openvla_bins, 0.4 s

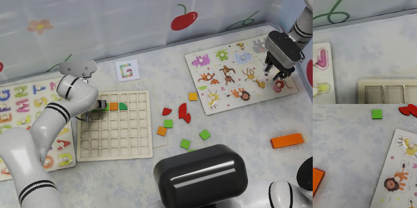R 339 -94 1203, -14 46 87, -60 -74 30, 30. L -193 10 1280, -1 13 99, 100 -6 2, 23. Camera 1212, 0 -37 -93

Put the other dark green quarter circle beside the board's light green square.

128 128 128 128 128 128 120 129 127 128 128 128 128 77
